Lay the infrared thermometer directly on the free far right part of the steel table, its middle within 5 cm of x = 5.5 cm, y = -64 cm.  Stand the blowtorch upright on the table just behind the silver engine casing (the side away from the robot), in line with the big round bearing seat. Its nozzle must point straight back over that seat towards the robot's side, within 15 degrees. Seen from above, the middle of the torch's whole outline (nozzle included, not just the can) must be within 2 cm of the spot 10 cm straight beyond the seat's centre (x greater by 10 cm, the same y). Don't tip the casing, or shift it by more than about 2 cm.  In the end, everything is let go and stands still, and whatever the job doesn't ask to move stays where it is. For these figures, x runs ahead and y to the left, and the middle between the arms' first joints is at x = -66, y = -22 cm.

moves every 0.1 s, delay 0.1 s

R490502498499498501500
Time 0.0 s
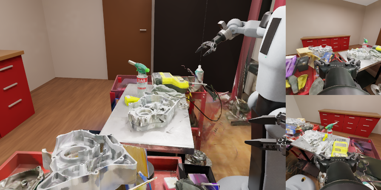C523 R594569582421559483477498597103e733532558 L560567353417527549551499586102e687585365

R481505495499496502500
R464509491498492503500e475488536
R453512488497489503500e463485546
R447518487497487502500
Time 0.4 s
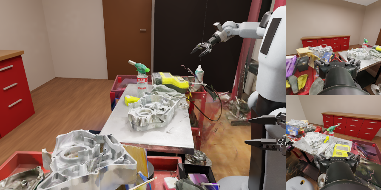C523 R581572578421556473467499594102e724530568 L560567353417527549551499586102e687585365

R444518487497487504500
R441516488497487504500
R441517488497487504500
R440517489497487504500
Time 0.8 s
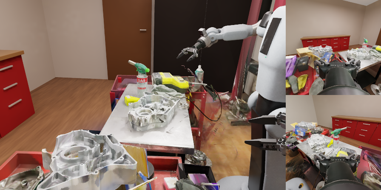C523 R557577571425548455449500586102e699524586 L560567353417527549551499586102e687585365

R442519490497487503500
R442519490498487503500
R442521490499487503500
R443524489499487502500
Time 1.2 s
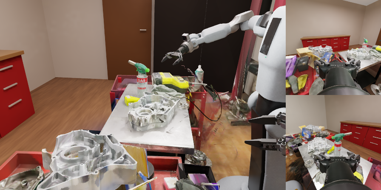C523 R533582565432540438433500574102e665517595 L560567353417527549551499586102e687585365

R443525489499487502500
R450526483500488501500
R455526478500489501500
R467519480500491501500
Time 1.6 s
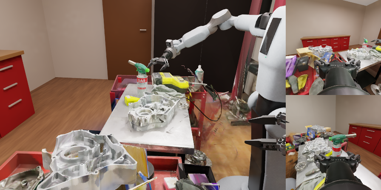C523 R513590557444537426420500560102e632517592 L560567353417527549551499586102e687585365

R477515485501494500500
R488507496e480502490
R496503500e491497495
R501502502
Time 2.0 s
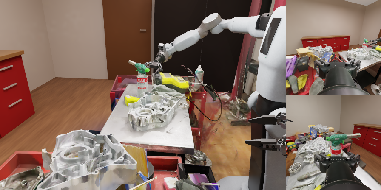C523 R508595553448537423417500556102e619521586 L560567353417527549551499586102e687585365

hold
R499498500
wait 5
R493505493500498500500
R486510486500495500500
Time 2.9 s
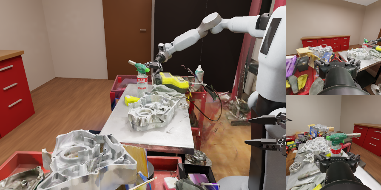C523 R507594553448537423417500556102e616522584 L560567353417527549551499586102e687585365

R482516475500493500500
R480517472501493500500
R485515477501494500500
R489511482500495500500
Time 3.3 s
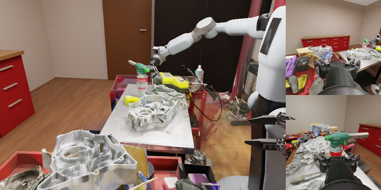C523 R500599542457537418411499546102e606528576 L560567353417527549551499586102e687585365

R494509489e484508483
R495507492500498500500e487504487
R500507496
R498503500
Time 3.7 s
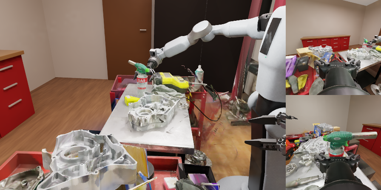C523 R497601538459537416410499543102e600531571 L560567353417527549551499586102e687585365

R501503501
R501503500
R501502499
R501502499
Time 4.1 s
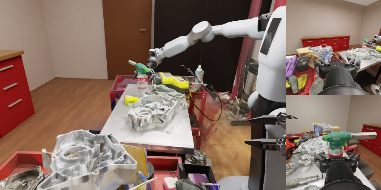C523 R497602538459537416410499543102e600532570 L560567353417527549551499586102e687585365

R501501499
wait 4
R500500500500500500460
R500500500501500500460
R500500500501500500460
R500499501500500500460
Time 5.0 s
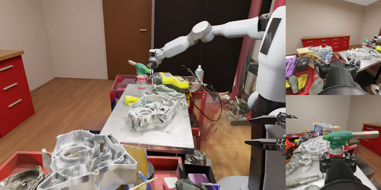C523 R498602538460537416410500543067e600531570 L560567353417527549551499586102e687585365

R499499501500501500460
R499499501500501500460
R500499500500500500460
R500490501
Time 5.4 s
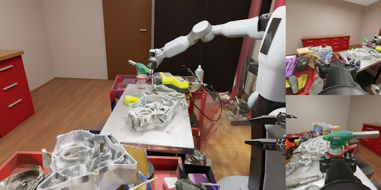C523 R498602538460538417410500544067e600530571 L560567353417527549551499586102e687585365

R499481502
R498470502
R497465502
R498468501
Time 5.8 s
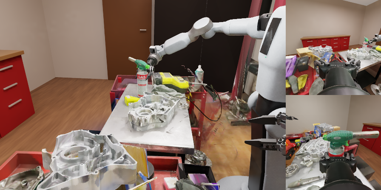C523 R498594539460538417410500543067e602525573 L560567353417527549551499586102e687585365

R498471500
R498483500
R498491500
R499497499
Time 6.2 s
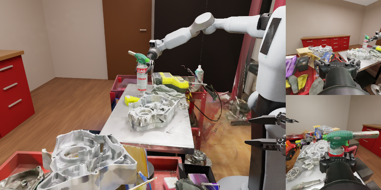C523 R498588539460538417410500543067e604520575 L560567353417527549551499586102e687585365

R499497499
R499497500
R498497500
R499497500
R499498500
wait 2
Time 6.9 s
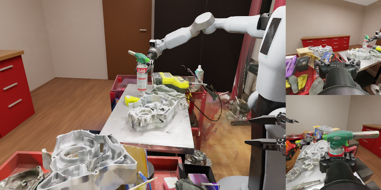C523 R498587539460538417410500544067e604519576 L560567353417527549551499586102e687585365

hold
R492500493500505500490
R484500487500509500490
R477499474499515500490
R468500467499521500490
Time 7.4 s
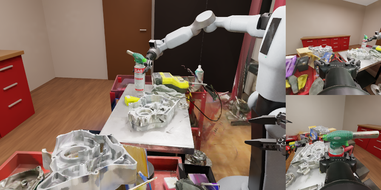C523 R489587537446538425418499558067e605515577 L560567353417527549551499586102e687585365

R467500458499523499490
R464500454499524499490
R467499449499524499490
R470499445499523499490
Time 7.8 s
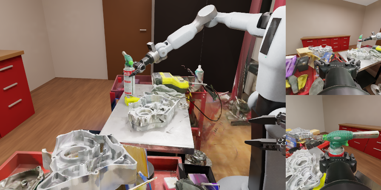C523 R472588524421538452447499585067e603509574 L560567353417527549551499586102e687585365

R477498441500523500490
R482497440500524501490
R491498436499524500490
R496500435499524500490
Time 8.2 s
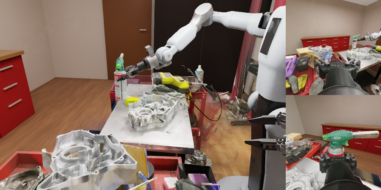C523 R463587505409538486485499599067e592509561 L560567353417527549551499586102e687585365

R501501438500522500490e464517442
R502500442500520501490e469521438
R501505458499516501490
R502511471499511501490
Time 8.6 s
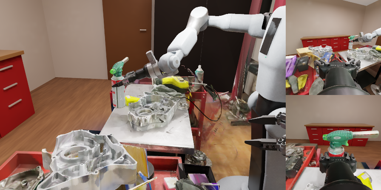C523 R463588484409538514515500599067e580515540 L560567353417527549551499586102e687585365

R501522488500506501490
R499530495
R499529500
R499523502
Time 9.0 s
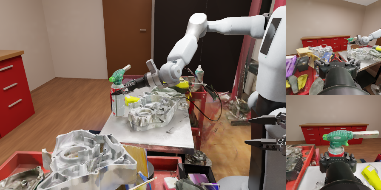C523 R464598481410538519521500598067e577521531 L560567353417527549551499586102e687585365

R499514499
R499510499
R499505499
hold
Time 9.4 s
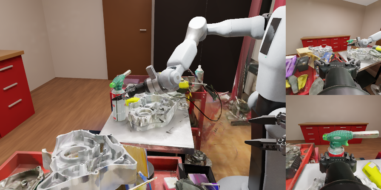C523 R464603482410538519521500598067e577525530 L560567353417527549551499586102e687585365

hold
hold
hold
hold
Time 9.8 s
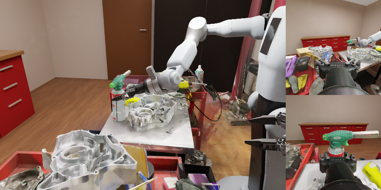C523 R464602481409538519520500598067e577525530 L560567353417527549551499586102e687585365

hold
hold
R500500500500501500536
R500500500500501500536
R500501500500500500532
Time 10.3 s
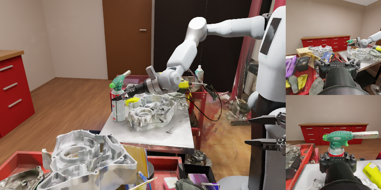C523 R463602481409537519521500598087e577525529 L560567353417527549551499586102e687585365

R501502500500500499514
R502502500
R501502501
hold
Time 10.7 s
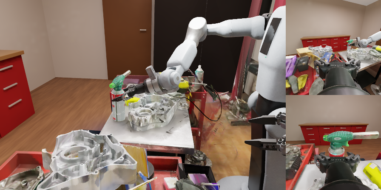C523 R463602481409537519521500598101e577525531 L560567353417527549551499586102e687585365

hold
R501501500500496500500
R500500498500492500500
R500500499501485500500
R500499497501480500500
R502501501500478500500
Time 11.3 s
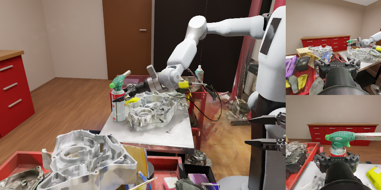C523 R463602479407537500500500600101e579523538 L560567353417527549551499586102e687585365

R502500499500476500500
R502501500501476500500
R501499501501477500500
R500499502501477500500
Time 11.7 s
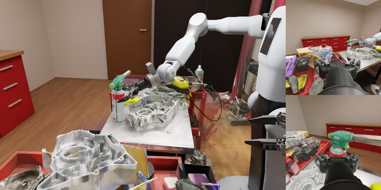C523 R465602475414538466464500593101e583520549 L560567353417527549551499586102e687585365

R499498504501477501500
R498499505501477501500
R498500504501477500500e496505493
R498503505501479500500e493510486
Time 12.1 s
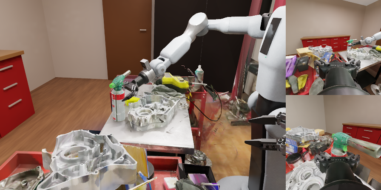C523 R467602474432538437433501574101e584521551 L560567353417527549551499586102e687585365

R498501503501480501500
R498502503501485501500
R496502504501490501500
R497500501500495501500
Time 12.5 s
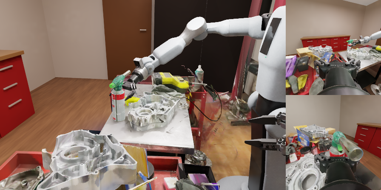C523 R467602474448538423417500556101e582526546 L560567353417527549551499586102e687585365

R497500501
hold
R500501498
R500501498
R501501498
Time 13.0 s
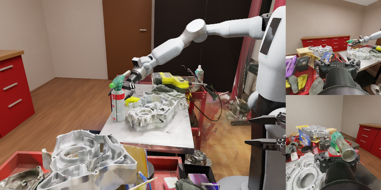C523 R466602475448537423417500555101e582528544 L560567353417527549551499586102e687585365

hold
hold
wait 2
R500501500500500500460
R500501500500500500460
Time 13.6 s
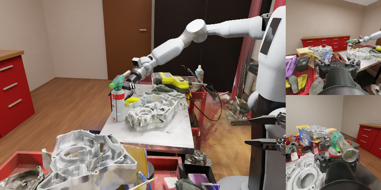C523 R467602474449537423417500555093e582528544 L560567353417527549551499586102e687585365

R500500500500500500460
R500499500500500500460
R500500500500500500460
R500500500500500500460
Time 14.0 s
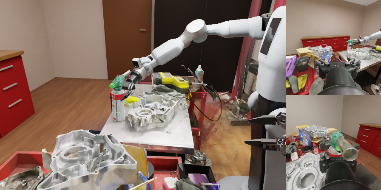C523 R467602474449537423417500555066e582528544 L560567353417527549551499586102e687585365

R500499500500500500460
R499495501500503500490
R499491501500507500490
R499491501500511500490
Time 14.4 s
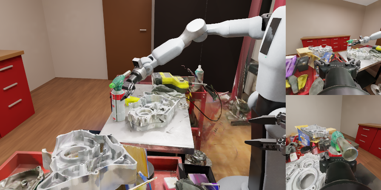C523 R466602475445538426420500560066e582526546 L560567353417527549551499586102e687585365

R498493501500515500490
R499494500499519500490
R501494499499521500490
R502494498499522500490
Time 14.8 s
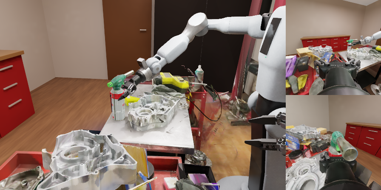C523 R465602478426539445440499580066e584519551 L560567353417527549551499586102e687585365

R501493497499522501490
R501493497498522501490
R501493496498522501490e492494483
R501493496499522501490e489496478
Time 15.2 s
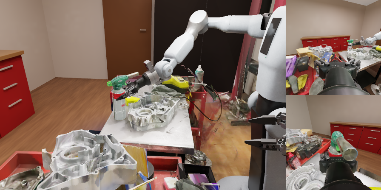C523 R465602480412539474471500596066e583517548 L560567353417527549551499586102e687585365

R501493496500521501490
R501493498499521501490
R501496498499521501490
R501497497499517501490
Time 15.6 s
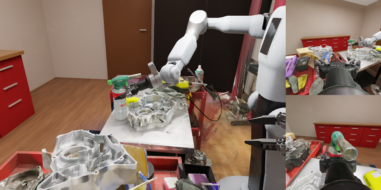C523 R466602481408539503503499600066e579518538 L560567353417527549551499586102e687585365

R499496498499513501490
R498496501500510501490
R497496502500508502490
R497499500499505502490e499510494
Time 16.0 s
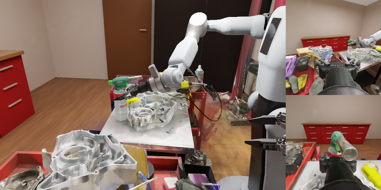C523 R467602481409538517518499598066e576521531 L560567353417527549551499586102e687585365

R497503500499503501490e500511497
R498502502
R498500503
hold
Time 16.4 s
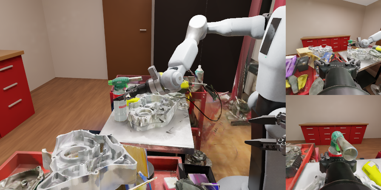C523 R466602481409538519520500598066e576523529 L560567353417527549551499586102e687585365

hold
R499500501500500500536
R499500501500500500536
R500500501500500500532
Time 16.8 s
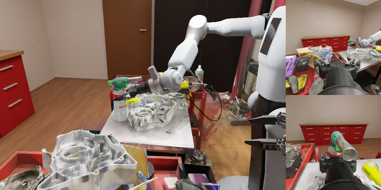C523 R466602481409537519521500598087e576523529 L560567353417527549551499586102e687585365

R500500500500500500515
hold
hold
hold
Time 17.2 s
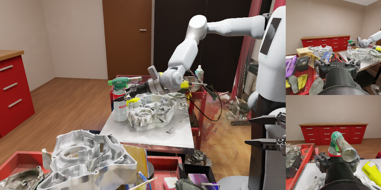C523 R466602481409537519521500598101e576522529 L560567353417527549551499586102e687585365

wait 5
R509496498
R519492496
R535485491
R546481489
R553478486e504485515
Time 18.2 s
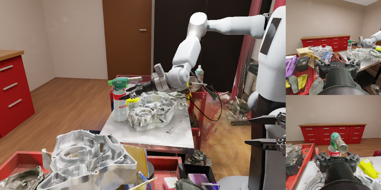C523 R478597479409537520522500598101e577518532 L560567353417527549551499586102e687585365

R556477485e504488514
R549482489
R540485491500498498500
R524492507500497494500
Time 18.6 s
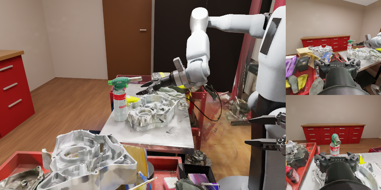C523 R497590475410538519521499598101e579513539 L560567353417527549551499586102e687585365

R513497517499496492500e514489535
R502502539499495488500e525487553
R498508549499492483500
R492506562499492481500
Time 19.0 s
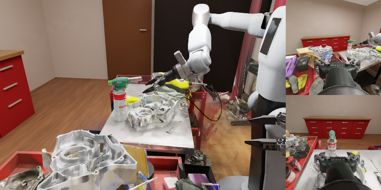C523 R500593487417555510510497599101e587507553 L560567353417527549551499586102e687585365

R492506564499492480500
R490506567499493480500
R489507569500493480500
R488507564500494482500
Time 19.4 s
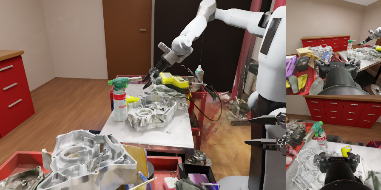C523 R499598510438579498494498600101e600501570 L560567353417527549551499586102e687585365

R487507559500495484500e508494506
R486514540500497490500
R484520528501500495500
R489527510501499496500e484502484
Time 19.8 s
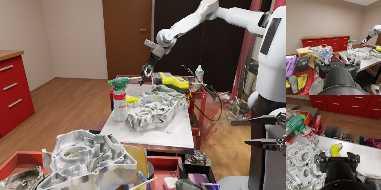C523 R494603526452587494488500599101e602499571 L560567353417527549551499586102e687585365

R490527503e483500482
R493514502
R498505502
hold
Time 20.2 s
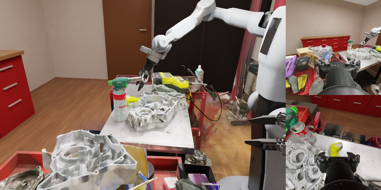C523 R491609527454588495488500599101e597501567 L560567353417527549551499586102e687585365

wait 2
R495510501
R490518500
R486526501
R484528501e483512481
